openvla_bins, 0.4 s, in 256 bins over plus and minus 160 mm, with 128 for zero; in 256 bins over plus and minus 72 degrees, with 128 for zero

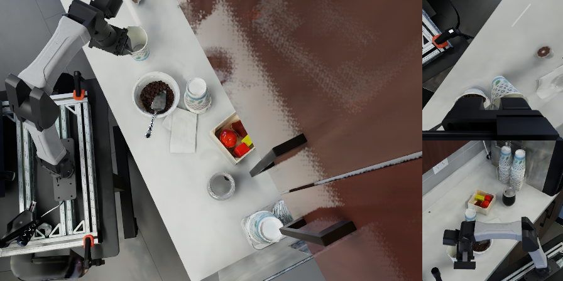R -245 -268 1162, 6 6 100, 37 -93 3, 6. Camera 1246, 1 -19 -98

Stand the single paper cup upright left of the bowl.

128 131 142 128 128 128 15
